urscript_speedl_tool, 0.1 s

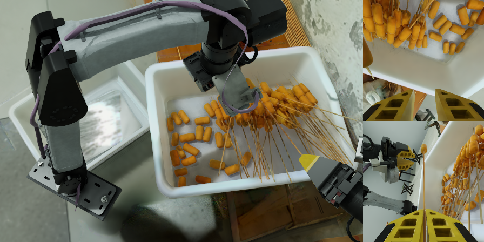R 223 606 209, -68 18 71, 39 91 14, 2. L 59 599 382, 1 98 20, -85 11 -51, 23. Camera 802, 0 90 43, 100 0 0

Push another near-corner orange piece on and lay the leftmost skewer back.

speedl(in_tool([0.000, 0.000, 0.000, 0.00, 0.00, 0.00]), a=5) # right
rq_move(254) # right
speedl(in_tool([-0.053, 0.043, 0.118, -0.36, 0.20, 0.09]), a=5) # left
rq_move(195) # left
